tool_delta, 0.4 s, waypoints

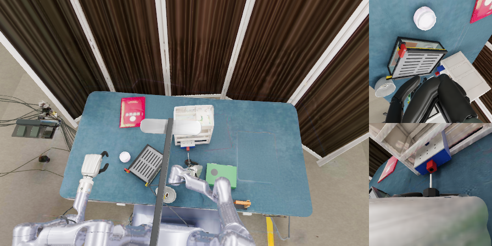R 37 1290 402, -36 39 85, 79 61 6, 26, tips -13 97 112, -32 116 141, -31 74 86, -43 74 67, -58 71 57. L -378 1120 355, 61 70 36, 2 -47 88, 32, tips 20 95 118, 44 118 142, 34 77 77, 47 83 63, 62 81 51. Camera 1320, 1 89 45, 100 -1 0

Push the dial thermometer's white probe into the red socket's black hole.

R504500507500500500474t500500500i500500500 L500500500500500500504t500500500i500500500
